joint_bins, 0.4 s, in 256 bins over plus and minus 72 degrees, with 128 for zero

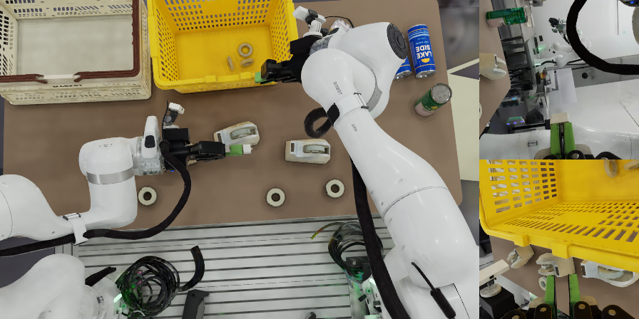R joints -42 -15 60 -124 64 121 -11, 495 -68 242, 8 68 -73, -1 -73 -68, 14. L joints -98 -28 69 -152 -103 128 66, 337 0 216, 0 -100 0, 0 0 100, 3. Camera 112 1 1420, 17 0 -99, -6 -100 -1

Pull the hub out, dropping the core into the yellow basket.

146 117 103 92 178 98 86 41 128 128 128 128 128 128 128 0
